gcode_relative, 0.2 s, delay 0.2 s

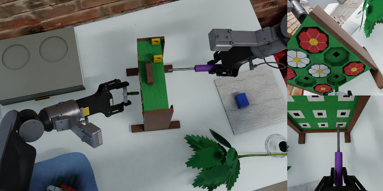R 439 -258 105, 13 54 -83, 98 -22 1, 17. L 445 -16 62, 16 -92 -35, -69 15 -71, 48. Camera 157 14 980, 28 -8 -96, -28 -96 0

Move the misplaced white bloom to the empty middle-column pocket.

T1 G91 G1 X-9.2 Y2.0 Z-6.6 A0.0 B-0.2 C-0.1 S0.0
T2 G91 G1 X0.0 Y0.0 Z0.0 A0.0 B0.0 C0.0 S33.9
